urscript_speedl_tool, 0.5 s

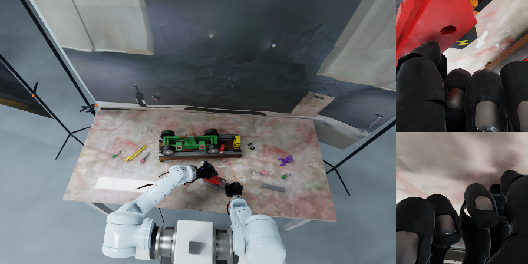R 159 1262 406, -47 86 19, -41 -3 -91, 0, tips -12 -137 199, 4 -143 176, -7 -127 125, 12 -123 117, 18 -112 91. L 90 1222 468, 48 84 -24, 73 -23 65, 0, tips 8 140 202, 14 135 183, 4 121 123, 13 120 110, 29 119 94. Camera 1274, 0 84 54, 100 0 0

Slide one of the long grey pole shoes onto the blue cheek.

speedl(in_tool([-0.031, -0.001, 0.020, 0.00, 0.00, 0.00]), a=5) # right
rq_move(255) # right
set_thumb([0.000, 0.000, 0.000]) # right
set_index([0.000, 0.000, 0.000]) # right
set_middle([0.000, 0.000, 0.000]) # right
set_ring([0.000, 0.000, 0.000]) # right
set_little([0.000, 0.000, 0.000]) # right
speedl(in_tool([0.000, -0.001, 0.002, 0.00, 0.00, 0.00]), a=5) # left
rq_move(255) # left
set_thumb([0.000, 0.000, 0.000]) # left
set_index([0.000, 0.000, 0.000]) # left
set_middle([0.000, 0.000, 0.000]) # left
set_ring([0.000, 0.000, 0.000]) # left
set_little([0.000, 0.000, 0.000]) # left
